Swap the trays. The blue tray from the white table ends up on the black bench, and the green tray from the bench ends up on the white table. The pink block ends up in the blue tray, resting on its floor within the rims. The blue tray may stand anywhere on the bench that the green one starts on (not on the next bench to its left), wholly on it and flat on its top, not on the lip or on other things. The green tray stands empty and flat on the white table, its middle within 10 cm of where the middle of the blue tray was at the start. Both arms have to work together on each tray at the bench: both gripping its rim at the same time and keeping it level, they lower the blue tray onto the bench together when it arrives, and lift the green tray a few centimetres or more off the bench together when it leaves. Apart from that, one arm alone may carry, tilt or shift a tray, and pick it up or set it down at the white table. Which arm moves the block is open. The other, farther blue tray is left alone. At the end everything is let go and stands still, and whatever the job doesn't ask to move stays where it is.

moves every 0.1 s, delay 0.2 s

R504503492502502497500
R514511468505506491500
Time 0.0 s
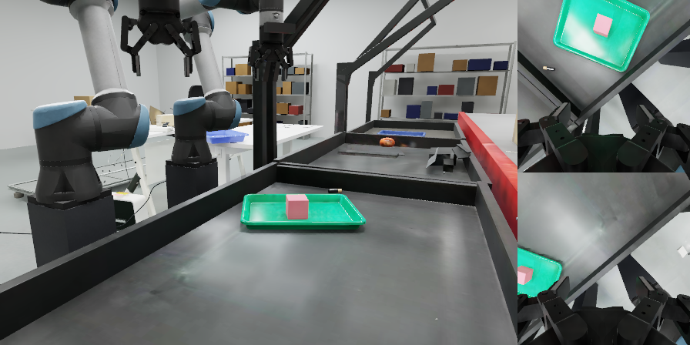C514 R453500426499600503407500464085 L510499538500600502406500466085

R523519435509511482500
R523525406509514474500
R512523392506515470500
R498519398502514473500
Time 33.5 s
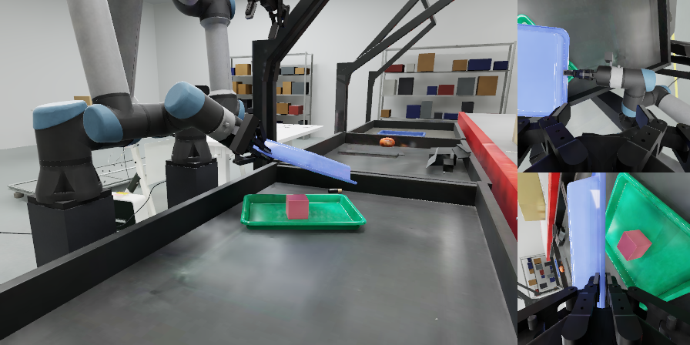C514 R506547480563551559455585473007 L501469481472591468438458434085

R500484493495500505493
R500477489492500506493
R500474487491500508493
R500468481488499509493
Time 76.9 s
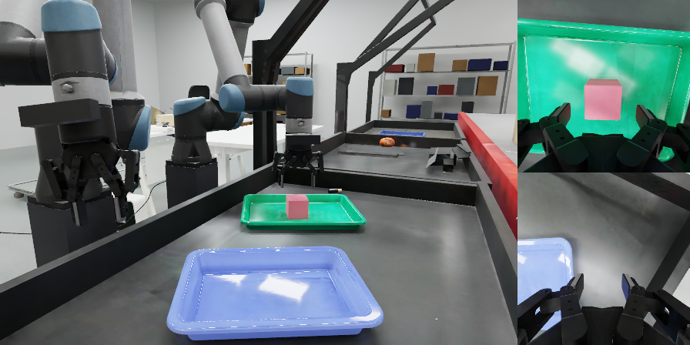C514 R440553373511598484401511501050 L529575495500600500400500496085

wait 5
L500505501
L500511502
L500513502
L500514502
L500515503
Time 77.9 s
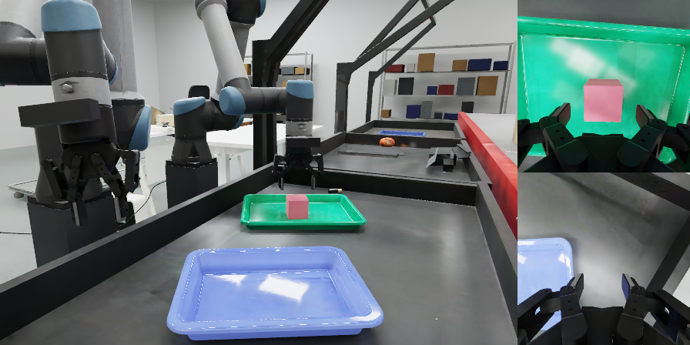C514 R440553373511598484401511501050 L529578496500600500400500496085

L500514503
L500514502
L500515501
L499517501
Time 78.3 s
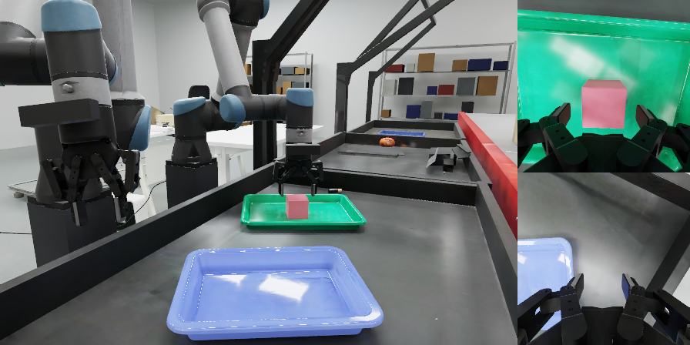C514 R440553373511598484401511501050 L529582496500600500400500496085

L499517502
L499514501
L499512501
L499506501500500500460
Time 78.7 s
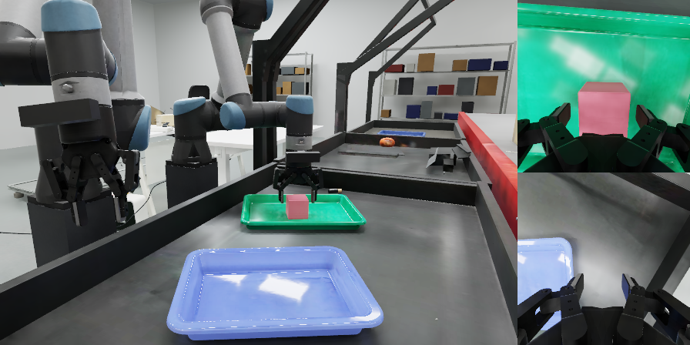C514 R440553373511598484401511501050 L529588496500600500400500496085

L499503501500500500460
L499501500500500500460
L500500500500500500460
L500500500500500500460
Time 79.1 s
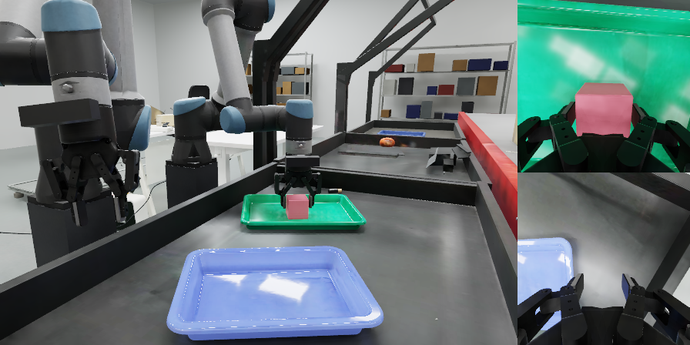C514 R440553373511598484401511501050 L529590496500600500400500496055

L500500500500500500460
L500500500500500500460
L500500500500500500460
hold
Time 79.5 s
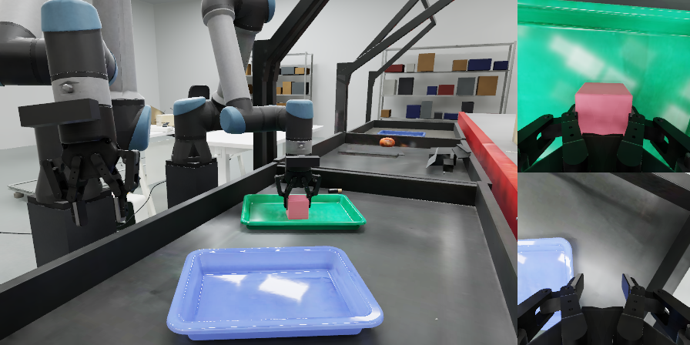C514 R440553373511598484401511501050 L529590497500600500400500496050

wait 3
L500492500
L500484500
L499470496500497500490
L499462492500495500490
L497455484500490500490
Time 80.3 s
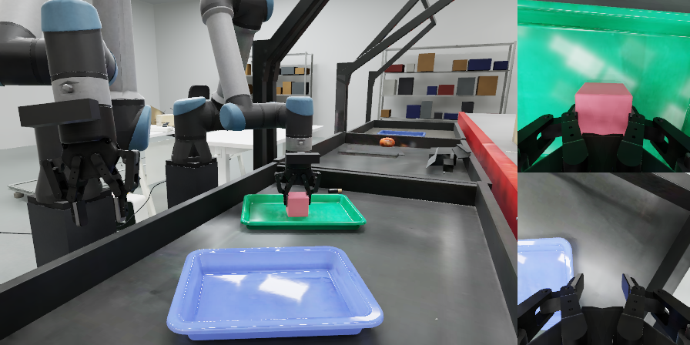C514 R440553373511598484401511501050 L529586497500600500400500496050

L496453479500486500490
L495453474500483499490
L495453473499483499490
L494457473499485499490
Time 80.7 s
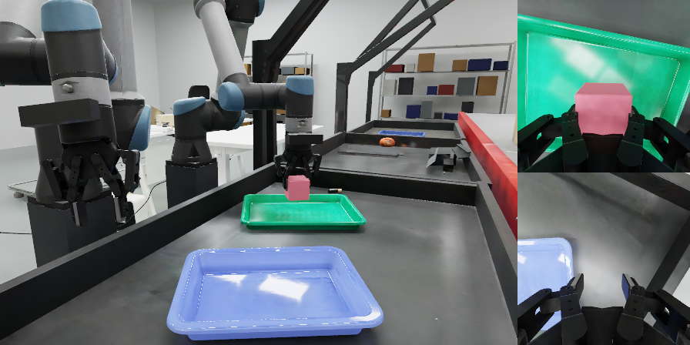C514 R440553373511598484401511501050 L528570491500600501402500480050

L494460474499486500490
L495468479500489500490
L497474483500491500490
L498485490500496500490
